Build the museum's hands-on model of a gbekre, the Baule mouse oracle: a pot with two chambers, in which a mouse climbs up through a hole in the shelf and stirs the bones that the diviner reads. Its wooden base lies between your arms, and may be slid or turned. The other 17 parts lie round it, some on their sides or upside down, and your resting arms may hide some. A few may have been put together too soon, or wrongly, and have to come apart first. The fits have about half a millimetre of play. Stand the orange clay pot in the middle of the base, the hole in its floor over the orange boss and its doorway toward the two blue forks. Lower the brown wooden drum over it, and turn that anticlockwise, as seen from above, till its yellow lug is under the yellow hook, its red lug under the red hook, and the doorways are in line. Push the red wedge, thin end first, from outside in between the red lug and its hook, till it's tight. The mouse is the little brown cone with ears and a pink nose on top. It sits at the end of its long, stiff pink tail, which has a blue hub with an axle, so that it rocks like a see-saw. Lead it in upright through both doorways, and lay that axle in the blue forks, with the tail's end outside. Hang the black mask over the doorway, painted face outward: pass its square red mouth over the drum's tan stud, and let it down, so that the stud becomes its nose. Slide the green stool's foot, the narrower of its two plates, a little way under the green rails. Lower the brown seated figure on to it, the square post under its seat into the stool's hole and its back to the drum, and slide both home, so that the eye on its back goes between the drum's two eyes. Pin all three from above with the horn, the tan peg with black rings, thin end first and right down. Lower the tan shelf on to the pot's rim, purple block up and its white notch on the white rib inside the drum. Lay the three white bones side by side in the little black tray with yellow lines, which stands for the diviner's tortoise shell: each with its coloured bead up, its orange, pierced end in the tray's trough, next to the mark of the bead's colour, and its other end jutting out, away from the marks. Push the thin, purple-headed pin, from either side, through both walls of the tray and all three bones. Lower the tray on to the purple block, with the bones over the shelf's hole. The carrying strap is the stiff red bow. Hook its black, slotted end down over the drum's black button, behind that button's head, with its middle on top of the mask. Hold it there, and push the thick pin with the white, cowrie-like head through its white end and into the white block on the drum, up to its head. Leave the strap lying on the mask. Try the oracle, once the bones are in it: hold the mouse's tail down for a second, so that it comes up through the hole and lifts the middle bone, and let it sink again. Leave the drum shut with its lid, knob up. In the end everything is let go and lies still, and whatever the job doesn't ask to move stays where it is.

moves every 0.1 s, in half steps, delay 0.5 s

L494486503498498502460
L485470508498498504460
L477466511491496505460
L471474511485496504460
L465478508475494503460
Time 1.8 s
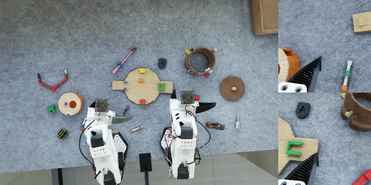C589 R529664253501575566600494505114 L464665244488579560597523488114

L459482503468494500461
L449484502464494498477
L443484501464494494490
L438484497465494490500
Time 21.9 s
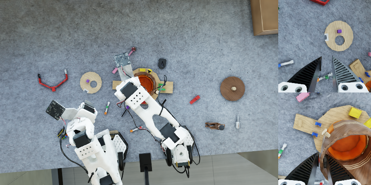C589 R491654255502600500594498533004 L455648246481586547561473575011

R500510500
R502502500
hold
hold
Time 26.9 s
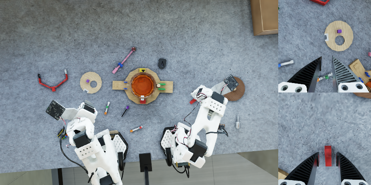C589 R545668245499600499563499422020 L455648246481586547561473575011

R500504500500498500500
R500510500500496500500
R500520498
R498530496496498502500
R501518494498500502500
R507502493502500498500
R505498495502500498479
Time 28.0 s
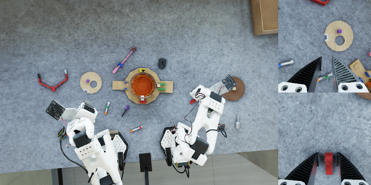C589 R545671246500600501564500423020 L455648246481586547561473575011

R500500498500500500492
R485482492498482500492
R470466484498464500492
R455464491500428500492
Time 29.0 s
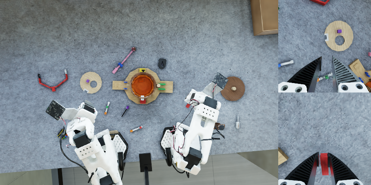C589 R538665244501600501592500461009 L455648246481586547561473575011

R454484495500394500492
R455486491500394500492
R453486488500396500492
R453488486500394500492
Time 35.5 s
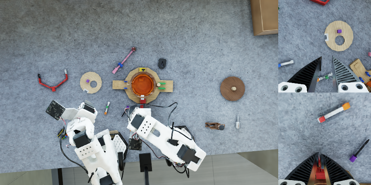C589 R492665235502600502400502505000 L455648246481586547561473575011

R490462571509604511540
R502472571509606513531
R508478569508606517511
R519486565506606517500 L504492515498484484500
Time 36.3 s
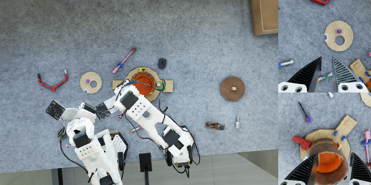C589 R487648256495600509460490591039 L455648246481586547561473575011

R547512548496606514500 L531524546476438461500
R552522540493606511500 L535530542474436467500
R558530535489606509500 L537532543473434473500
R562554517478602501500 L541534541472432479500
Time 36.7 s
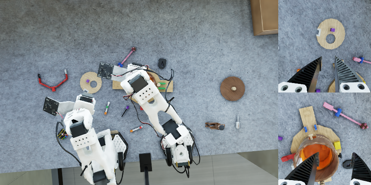C589 R493647268492599515539489591039 L458646254490592539522464591021

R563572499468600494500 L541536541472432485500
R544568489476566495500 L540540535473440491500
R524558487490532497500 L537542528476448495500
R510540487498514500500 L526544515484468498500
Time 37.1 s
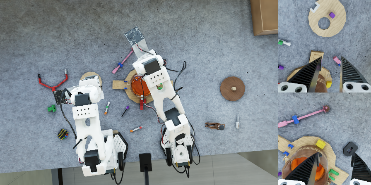C589 R504651277496599515593499537039 L464651264500598522467479592023

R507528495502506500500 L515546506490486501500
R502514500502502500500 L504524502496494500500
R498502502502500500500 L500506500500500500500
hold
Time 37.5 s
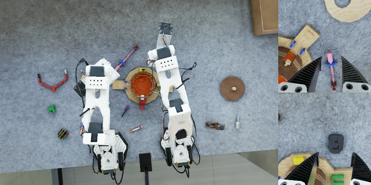C589 R512664276502600499600498491039 L470658270502600506430497571023

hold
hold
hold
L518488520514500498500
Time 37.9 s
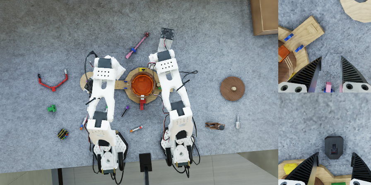C589 R513669274502600499599498487039 L472664271502600499422502563023

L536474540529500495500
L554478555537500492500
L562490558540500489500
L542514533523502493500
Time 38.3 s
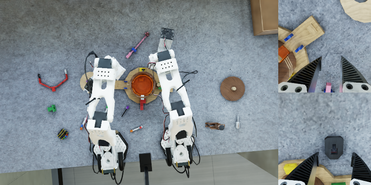C589 R513669274502600499599498487039 L472664271502600499422502563023

L519530512506500497500
L504522502
L500504500500500500500
hold
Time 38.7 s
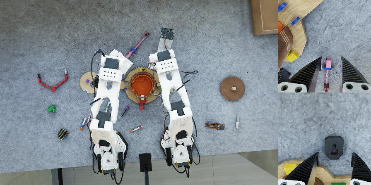C589 R513669274501600499599498487039 L482660281506597524422490562023

hold
hold
hold
L502508504
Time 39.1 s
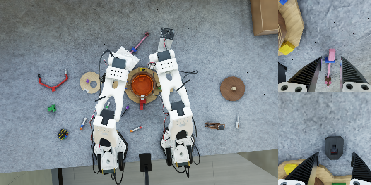C589 R513669274501600499599499487039 L483663283508596528422488561023

L501516510502500500500
L501518510
L503518508
L491508507
L479504504498498502500
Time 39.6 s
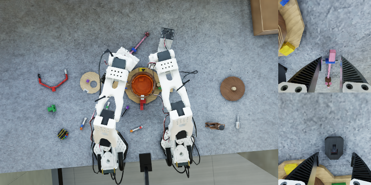C589 R513669274501600499599499487039 L484663283508596528422488561023

L488502501498500502478
L496500502500500500478
L500500500500500500488
L500502500498500500492
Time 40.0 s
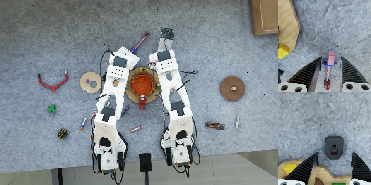C589 R513669274501600499599499487039 L484666285508595529422488561023

L500502500498500500492
L498500500500500500492
hold
hold
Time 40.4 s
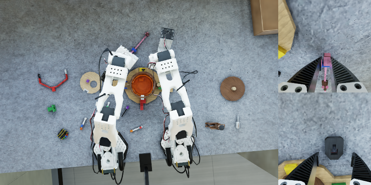C589 R513669274501600499599499487039 L483666285507595529422487561009

L487502486498496502492
L475500475498494502492
L464502466498490502492
L458500463498486500492
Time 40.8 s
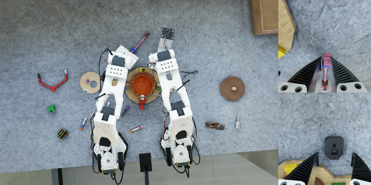C589 R513669274501600499599499487039 L483666285508595529422487561009

L460502461498486500492
L462502463500488500493
L469502474502488500492
L476502483502490500493
L487502492500496500514
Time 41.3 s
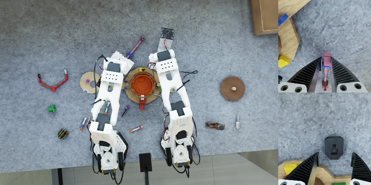C589 R513669274501600499599499487039 L477666279506596528418488556009

L492502497500498500509
L496502500500498500506
hold
hold
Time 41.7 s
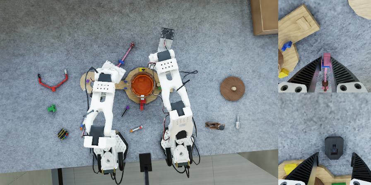C589 R513669274501600499599499487039 L471666273503595530414487550008

hold
L504500502484500500500
L511500505468502500500
L513502508460502501500
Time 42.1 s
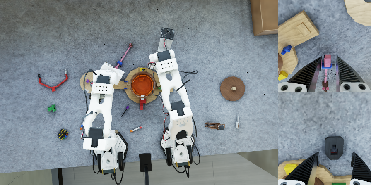C589 R513669274501600499599499487039 L471667273503595530414488550017

L510504503459502503500
L498506500476502501484
L488506499490500501484
L494504499496500500492
L500502498498500500493
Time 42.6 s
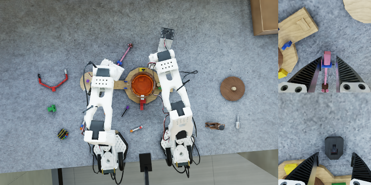C589 R513669274501600499599499487039 L471666274503599516414494551017

L502502498500500500493
hold
L500502496
L500502496
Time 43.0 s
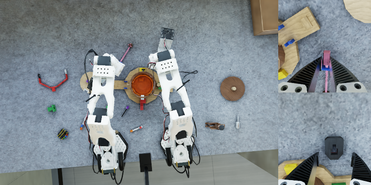C589 R513669274501600499599499487039 L471667274502600501415501552008

hold
hold
hold
hold
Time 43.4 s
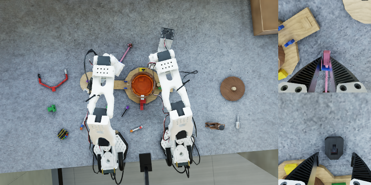C589 R513669274501600499599499487039 L471667274502600501415501552008

L499486510502500500493
L495470522504504500493
L486466535514520500493
L477470540524534503493
L466478518513552506493
L456480499503566508493
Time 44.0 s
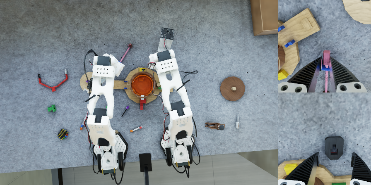C589 R513669274501600499599499487039 L471666274502600500415501552008

L450482484501572508493
L450480476503576508493
L459486451490572503493
L470494430478566497493
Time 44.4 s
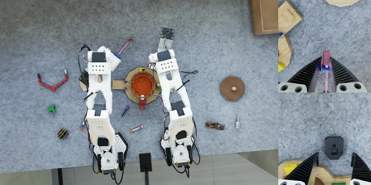C589 R513669274501600499599499487039 L467661280502600509432494573008

L485502438488544499493
L496508451500522500493
L511514475504510500493
L519518494504502500493
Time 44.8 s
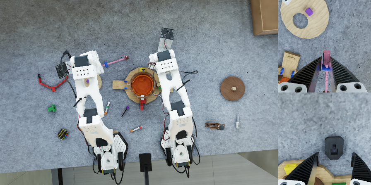C589 R513669274501600499599499487039 L458659274501600504481496598008

L512510503
L504498504
L497494506
L500496504
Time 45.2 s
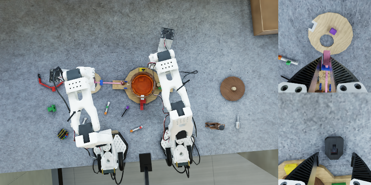C589 R513669274501600499599499487039 L457660263503600496503504600008

L499496506
L500496504
L500496504
L499496506
